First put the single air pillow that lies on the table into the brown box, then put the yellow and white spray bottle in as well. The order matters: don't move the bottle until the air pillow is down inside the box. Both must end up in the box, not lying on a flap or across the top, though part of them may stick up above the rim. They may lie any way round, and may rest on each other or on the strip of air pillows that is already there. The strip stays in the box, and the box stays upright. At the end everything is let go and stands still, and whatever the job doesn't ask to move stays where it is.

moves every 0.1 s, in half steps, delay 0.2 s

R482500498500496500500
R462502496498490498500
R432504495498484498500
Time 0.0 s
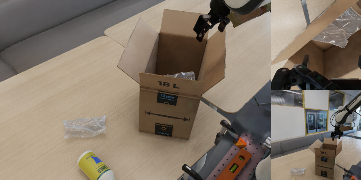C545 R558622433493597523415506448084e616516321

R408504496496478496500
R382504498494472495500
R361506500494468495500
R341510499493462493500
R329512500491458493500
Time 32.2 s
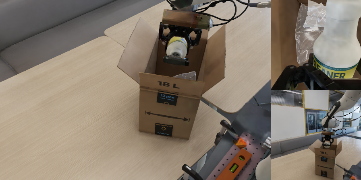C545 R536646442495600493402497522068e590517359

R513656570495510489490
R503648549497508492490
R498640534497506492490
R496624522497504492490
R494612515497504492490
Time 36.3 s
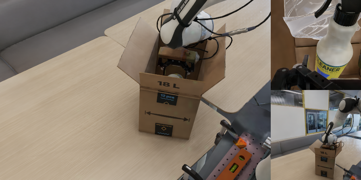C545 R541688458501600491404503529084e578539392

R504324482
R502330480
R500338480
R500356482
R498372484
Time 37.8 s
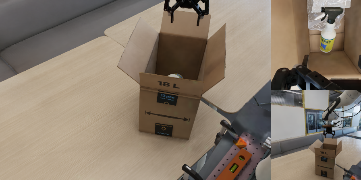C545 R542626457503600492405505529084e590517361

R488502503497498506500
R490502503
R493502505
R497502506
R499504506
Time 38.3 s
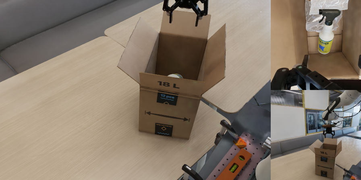C545 R541626456501600491405503530084e590517361

R500502504
hold
hold
hold
hold
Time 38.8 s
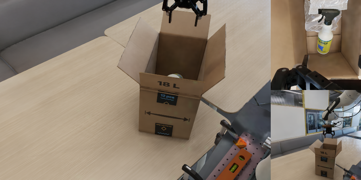C545 R541626457500600491404503529084e590518362

hold
hold
hold
hold
hold
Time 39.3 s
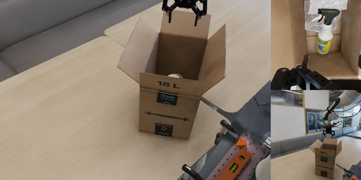C545 R540626457500600491404503529084e590518362

hold
hold
hold
hold
hold
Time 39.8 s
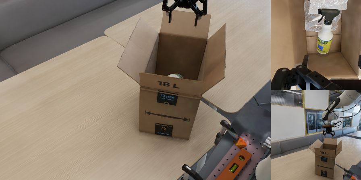C545 R541626457500600491404503529084e590518362

hold
hold
hold
hold
hold
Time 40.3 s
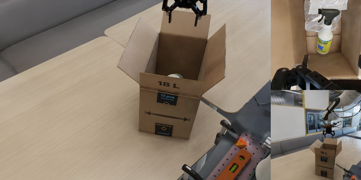C545 R541626457500600491404503529084e590518362

done
